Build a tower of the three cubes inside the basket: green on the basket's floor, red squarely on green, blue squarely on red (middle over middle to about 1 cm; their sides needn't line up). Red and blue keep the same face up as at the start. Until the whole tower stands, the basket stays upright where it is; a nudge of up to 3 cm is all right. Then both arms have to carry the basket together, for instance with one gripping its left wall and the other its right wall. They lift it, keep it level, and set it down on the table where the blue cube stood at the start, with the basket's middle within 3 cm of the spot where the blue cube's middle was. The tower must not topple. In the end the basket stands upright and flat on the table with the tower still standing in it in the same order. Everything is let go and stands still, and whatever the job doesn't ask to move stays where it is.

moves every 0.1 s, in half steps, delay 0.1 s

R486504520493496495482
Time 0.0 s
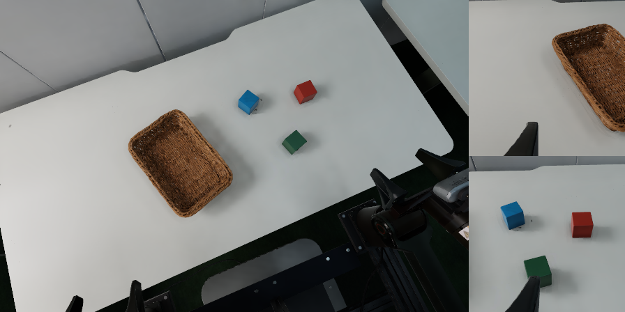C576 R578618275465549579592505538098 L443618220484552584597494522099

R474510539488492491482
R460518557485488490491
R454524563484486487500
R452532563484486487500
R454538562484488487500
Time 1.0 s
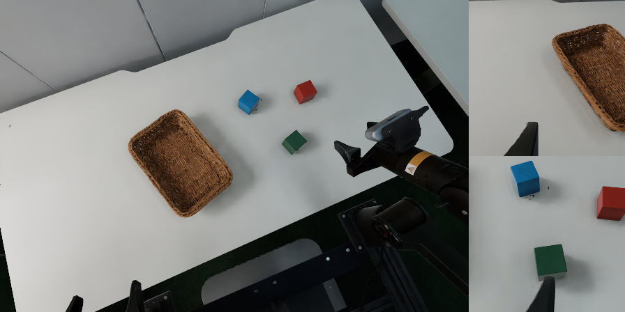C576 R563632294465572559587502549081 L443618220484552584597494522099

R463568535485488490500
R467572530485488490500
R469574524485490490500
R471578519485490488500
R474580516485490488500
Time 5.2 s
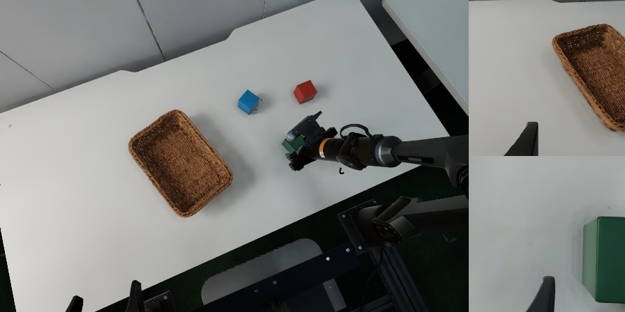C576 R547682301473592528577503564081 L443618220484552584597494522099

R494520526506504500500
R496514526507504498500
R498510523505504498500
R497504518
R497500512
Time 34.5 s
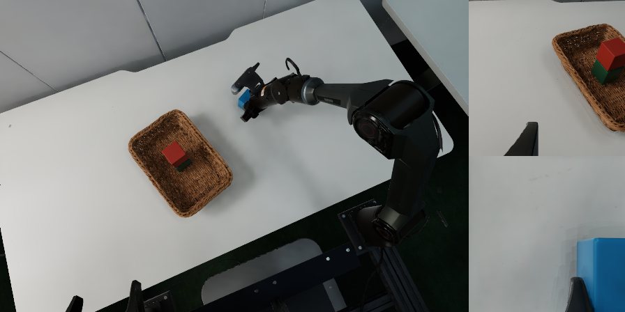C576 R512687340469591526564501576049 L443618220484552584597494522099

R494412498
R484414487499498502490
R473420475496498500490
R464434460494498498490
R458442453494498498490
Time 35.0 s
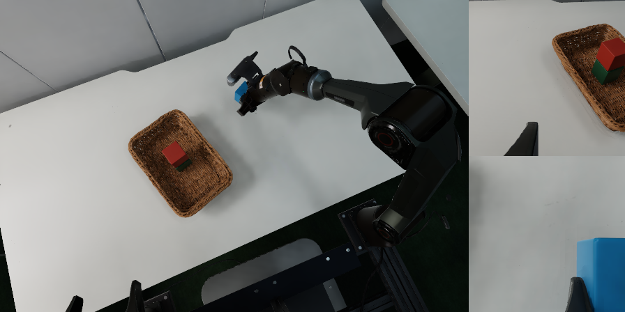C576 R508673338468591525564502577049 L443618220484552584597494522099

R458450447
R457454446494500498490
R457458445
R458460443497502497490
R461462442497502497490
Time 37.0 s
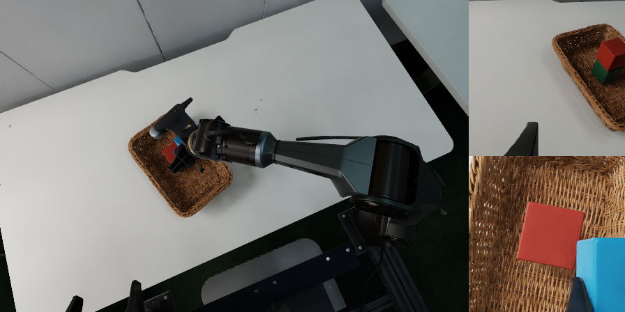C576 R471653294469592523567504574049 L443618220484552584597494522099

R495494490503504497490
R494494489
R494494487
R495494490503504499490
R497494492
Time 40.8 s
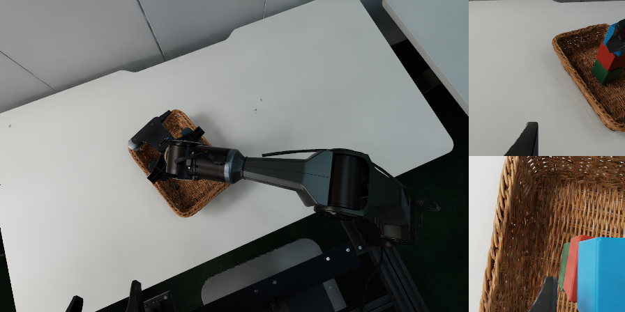C576 R459657291470591528569500572079 L443618220485553584597493522092

R520436482 L515506566484510474466
R526422478 L517508578483510472485
R543442483490496498500 L514510579485508473495
R559468487480492496500 L512512580486506471500
R569504495471490497471 L508516578487502473500
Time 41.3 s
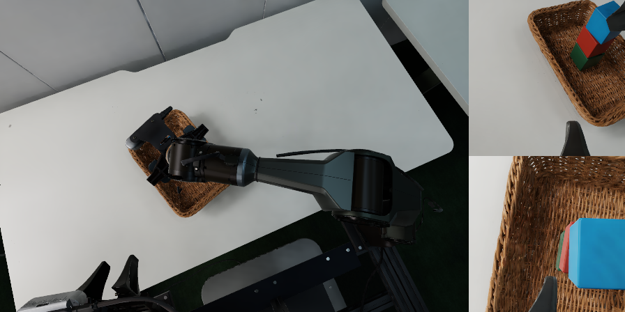C576 R463647288469591527568502573079 L446623232500566575596479518052

R569530504468492500471 L506520578487498473500
R560544506467494508483 L504528572486496475500
R552548503466496515500 L503532570485494473500
R544546509470502522500 L504538566484492474500
R538544513472506528500 L502542565485492477500
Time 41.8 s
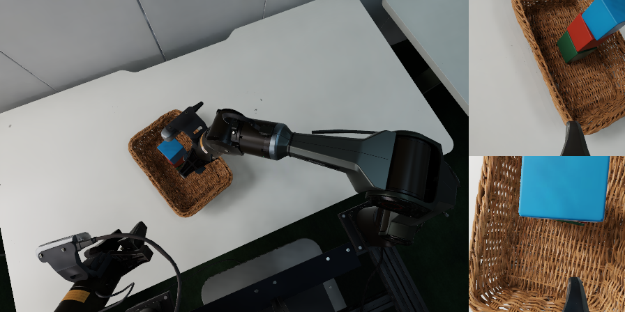C576 R478655289467594504565520573051 L447631246512575566590465524052

R535542527480514529500 L498548559485490479500
R533538537485518528500 L498552555484488481500
R534534545493524523500 L497556551485488483500
R535530552498526521500 L496558548484488485500
R521514538501518513500 L497562542484488485500
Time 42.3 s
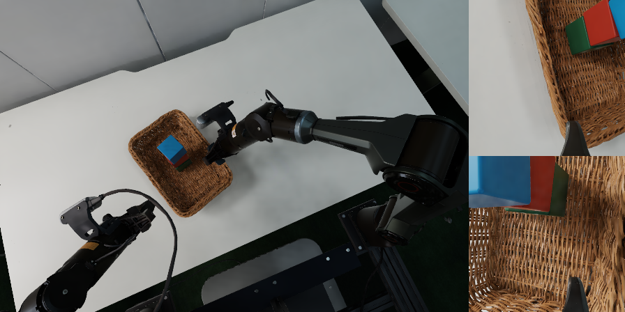C576 R487666294453588497568539561051 L447644256518582554582457537052

R507502520501510509500 L498564538484488487500
R497492507500504504500 L498540527490492492500
R496492500 L498536523491492494500
R497492501 L499536519491492494500
R497492501 L499540519491492494500
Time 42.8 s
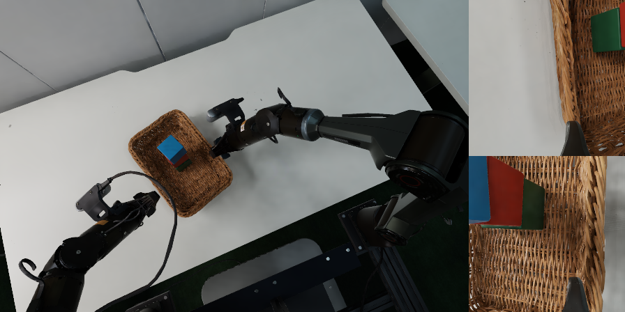C576 R490668298449586500571541557051 L446656260521586546576456548052

R497492501 L499526514495496496500
R497494501 L499520513494496498500
L500520511
L500520511494496498500
L499518508496496499500
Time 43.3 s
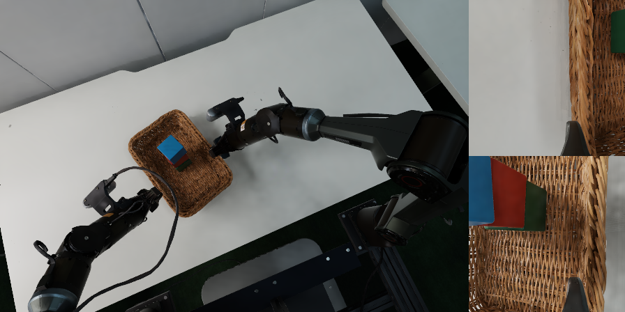C576 R489667298449586500571542557051 L446662261521588542573457553052

L501516509497496497500
L501516509497496497500
L502516507496498499500
L500514506496498499500
L501506509
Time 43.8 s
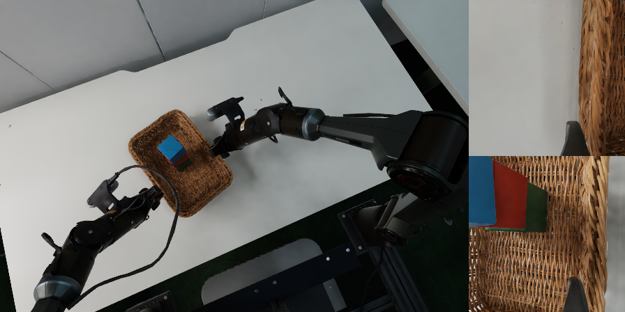C576 R489667298449586500570542557051 L445666261521590539571458557052

L501502509
L501498509
L502498507
L502498507
L502498507
L502498505
L501498503
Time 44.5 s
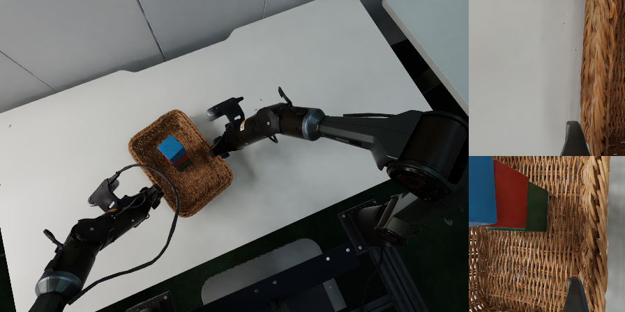C576 R489667298449586500570542557051 L445667262521590539571459557052

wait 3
R487520499 L503518510
R475540499 L504538517
R468556500 L507548520
R468560498 L505544519
R472552500 L505536515
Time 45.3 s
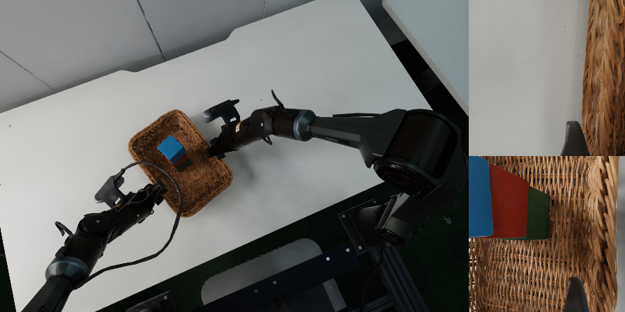C576 R486671298448586500571543556051 L446673265522590539570458558052

R476542501 L506532511
R480536501 L506526511
R485530500 L505524509
R489526500 L503518508
R491524501 L503516508
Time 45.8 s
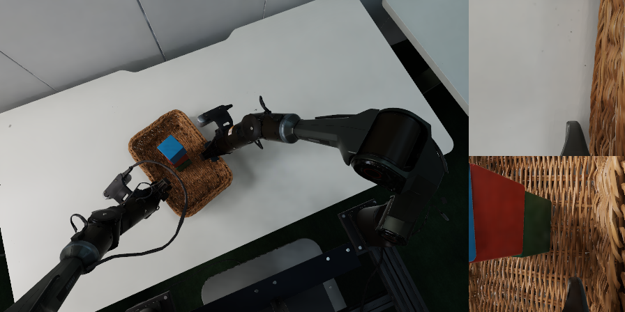C576 R482678298448585500571543556051 L447679267521590539570458558052

R491524501 L503514508
R491524501 L504514506
R494520500 L505512504
R496516499 L505510504
R498512499 L506506502
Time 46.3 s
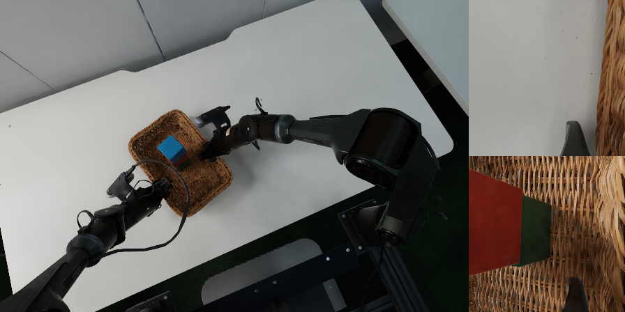C576 R480680298448585500571543556051 L448682268520590539570459559052

R498512499
R501510498
R500506500
R500502500500500500460 L501500498500504500460
R501502498499500502460 L501500498500504500460
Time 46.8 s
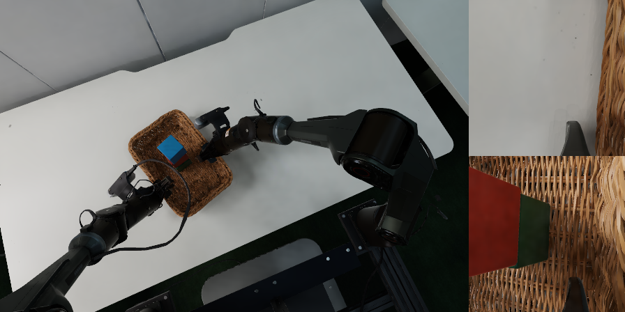C576 R480681298448586500570542557044 L448683269520590539570459558045

R501502498499500502464 L500500500500504500464
R503502499500500500483 L500500500500502500483
R506502502500502500487 L500502496500502500488
R506502502500502500487 L499502497500502500488
R506502502500502500487 L499502497500502500488
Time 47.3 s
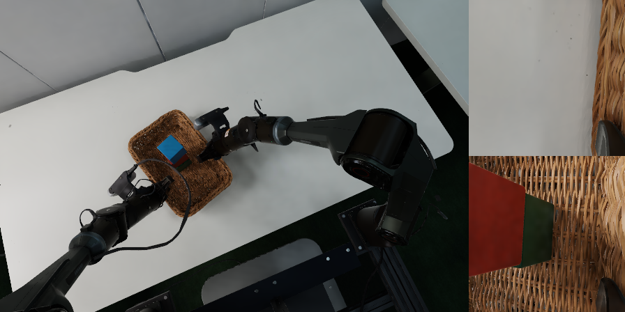C576 R480681298447585500569543558014 L448682269521590539570458558014

R504502501
R504502501
hold
hold
hold
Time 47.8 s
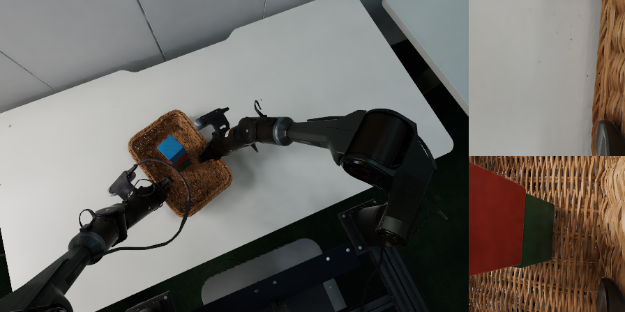C576 R480681298447585500570543557014 L448682269521589539571458557014

hold
hold
R503498499 L501496496
R503492499 L501492496
R503484499 L501484496
R502476501 L501474496
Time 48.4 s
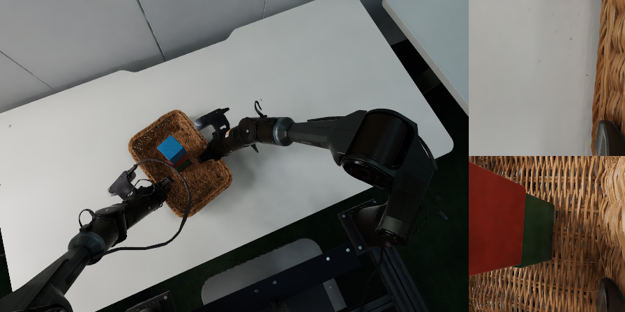C576 R480681297447585500570543557014 L448682269521590539571458557014

R501464503 L500464500
R502454507 L500454504
R504444517 L503446514
R507440526 L504440523507498505490
R515440538506500502490 L514440536507498503490
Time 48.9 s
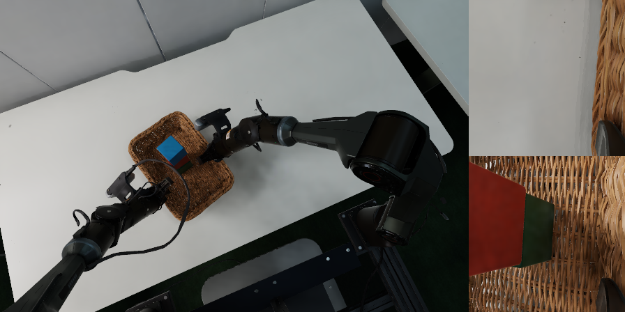C576 R481676295449586498571544555014 L450678267523590536570459558014

R524442548506500502490 L524442544507498503490
R537448560507500503490 L536448555507498503490
R547454568507500503490 L546452563509496504490
R553462572507498503490 L555462569510496502490
R559474575506500502490 L560472571508498501490
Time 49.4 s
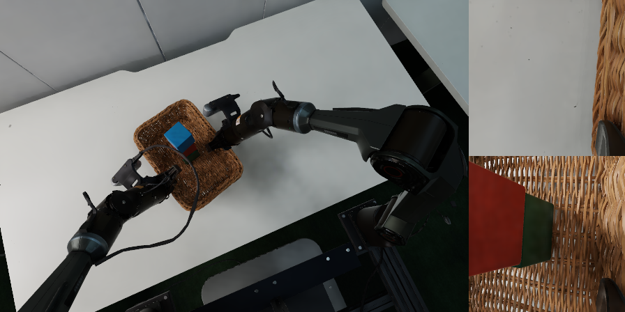C576 R488669303449586498571543556014 L457670274522591536571459558014

R563482576506500502490 L562480572508498501490
R563482576507500503490 L562482572508500501490
R563482576507500503490 L564480572508500501490
R563482576507500503490 L564480572508500501490
R563482574507500503490 L565480570506498500490
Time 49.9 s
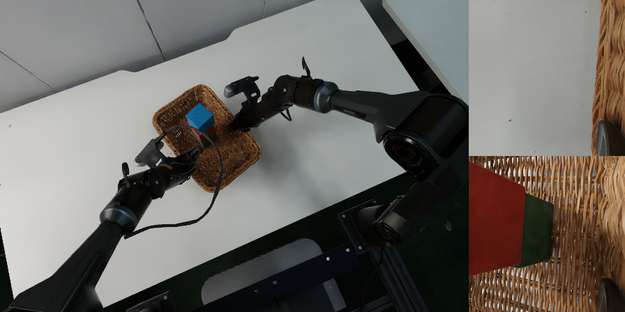C576 R501669315450586497571543556014 L469670286522590536570459558014

R563480574507500503490 L563480570506498500490
R561480575507498503490 L564480568506498500490
R559480575507498503490 L564480568506498500490
R559482575506498502490 L564482566
R560482573506498502490 L563482563
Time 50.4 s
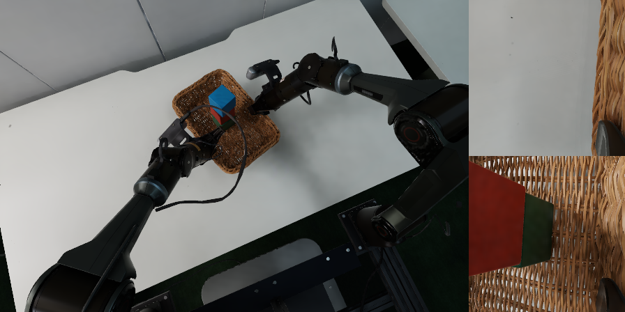C576 R515669327449586499571543555014 L483670299521590538571459557014

R560484573506498502490 L564484562
R561486573506498500490 L564486562
R560494571506498500490 L565494560
R558500570506498500490 L564500557503496497490
R551518561506498502490 L554516549
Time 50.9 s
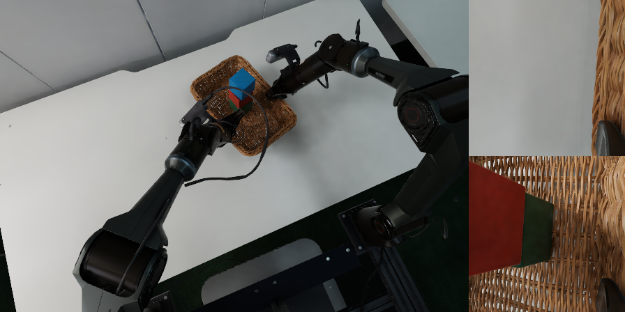C576 R527671339449586499571543555014 L495672311521590538572459557014

R541530555506498502490 L546530542
R525534540506498502490 L530532527
R512530530506498502490 L517530517
R502518527507498503490 L509518514
R499510525507500503490 L505514515507500498490
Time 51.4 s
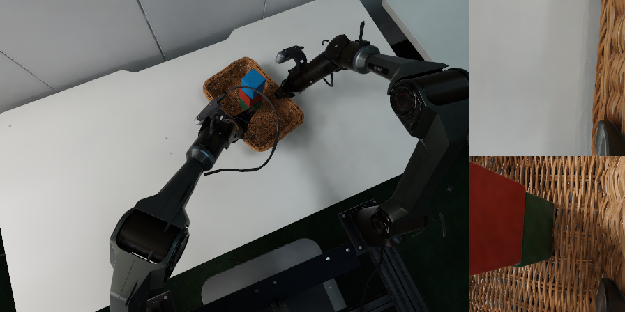C576 R534680344449586497570544556014 L502681316521590537571460557014

R498512521506500502490 L505512509
R497512518 L506510507
R499510514 L506508502
R499510514 L506506502
R499510514 L506506502
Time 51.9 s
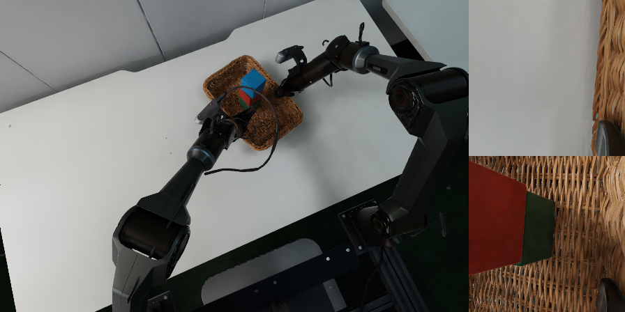C576 R534681345448585498570544557014 L502682317521590539572458556014

R499510514 L506506502
R499510514503500499531 L506506502501498498532
R499510514503500499531 L506506502501498498532
R501508509503502499524 L504506500499496497524
R497492503502500501505 L505492504501496496506
R494486500 L505484509503496497500
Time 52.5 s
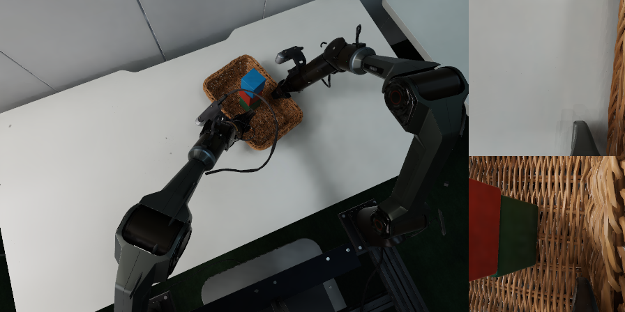C576 R535684347449586500571542556043 L501686317521590538573460556044

R494486498 L503484508
R494486498 L504486506
R507468498 L500466496
R520452497 L494446487
R534440496 L488432476
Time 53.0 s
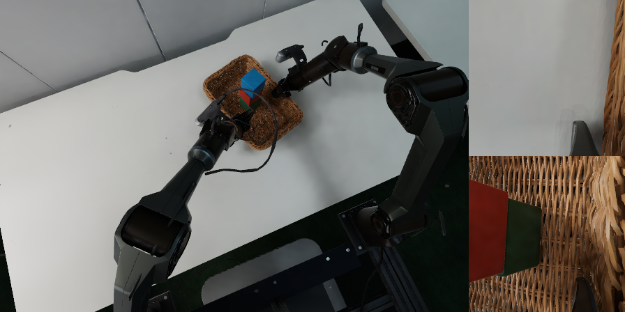C576 R535681348448586501571542557043 L501683317521590539571459557044

R545436494 L485430468
R548436493 L481434460
R546436492 L480436458
R533460493 L485460468
R519480495 L489482479
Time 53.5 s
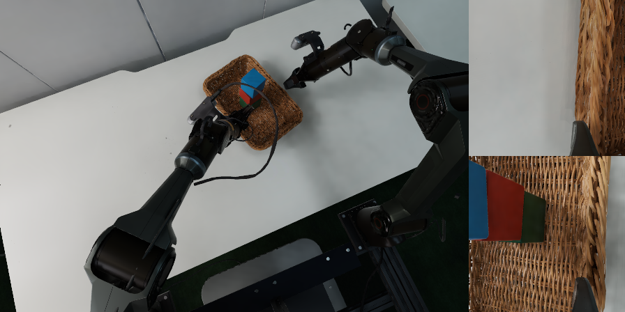C576 R542668348448585501570542557043 L499668313522588541570456556044

R509496495 L492500486
R504502495 L492506486495500502500
R504502495 L494506489
R505502498 L494504489
R503500497 L495502491
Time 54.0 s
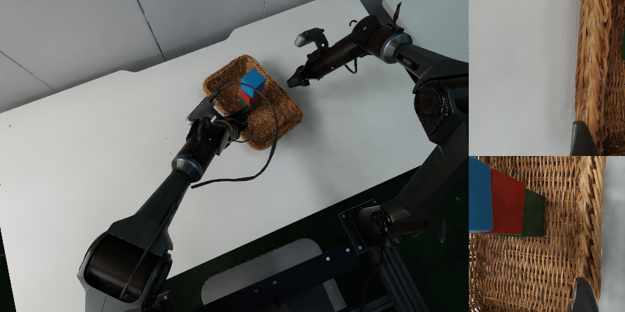C576 R543666347448585501570542557043 L499667311522589540571457556044

L498500495
hold
hold
hold
hold
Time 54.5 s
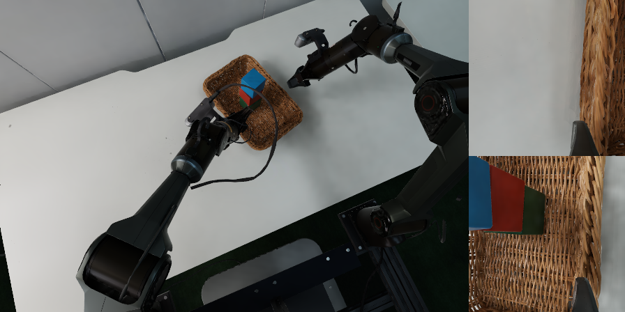C576 R544666347448586501571542557043 L498667310522589539571458557044

hold
hold
hold
hold
hold
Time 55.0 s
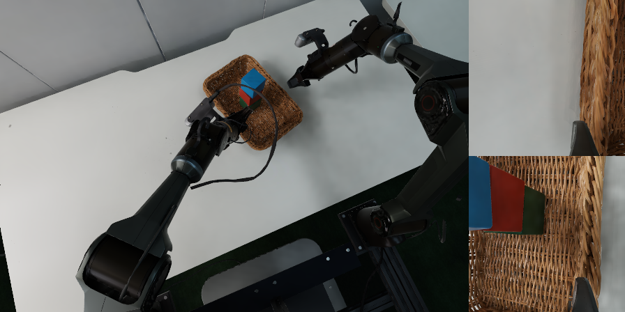C576 R544666347448586501571542557043 L498667310521589539571458557044

hold
hold
hold
hold
hold
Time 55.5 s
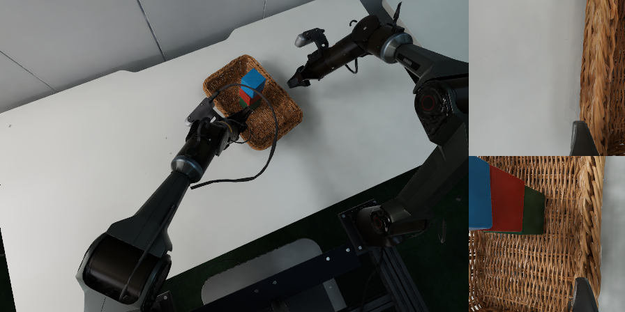C576 R544666347448586501571542557043 L498667310521589539571458557044

done
